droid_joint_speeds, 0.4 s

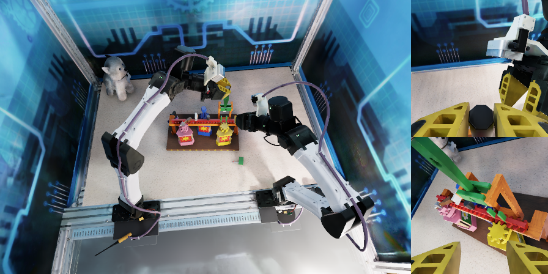R joints 21 51 54 -35 -19 22, 254 -148 277, 62 60 -51, 37 -80 -48, 35. L joints -37 111 119 -40 54 29, 313 -100 374, -9 -94 -32, -99 11 -4, 17. Camera -185 9 982, 46 -2 -89, -9 -100 -2

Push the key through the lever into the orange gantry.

[0.00, 0.00, 0.00, 0.00, 0.00, 0.00, 0.62, -0.01, 0.01, -0.02, -0.01, -0.03, -0.01, 0.84]
